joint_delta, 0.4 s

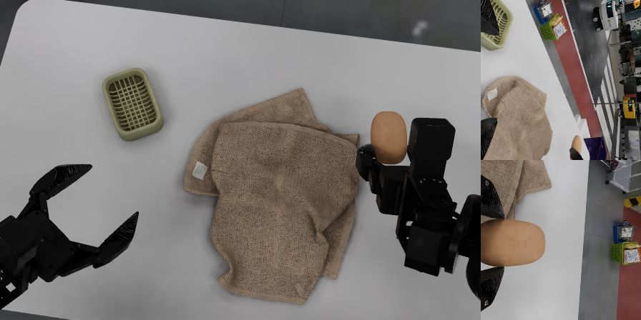R joints -38 -31 46 -105 -86 43 -62, 557 -89 113, 70 7 -71, 11 -99 1, 58. L joints 36 34 29 -128 26 20 -35, 413 312 177, 79 -50 -36, -57 -81 -12, 92. Camera 207 99 1009, 31 5 -95, 15 -99 0

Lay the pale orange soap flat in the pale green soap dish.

R461458524482519559626459 L414616454478535604469500
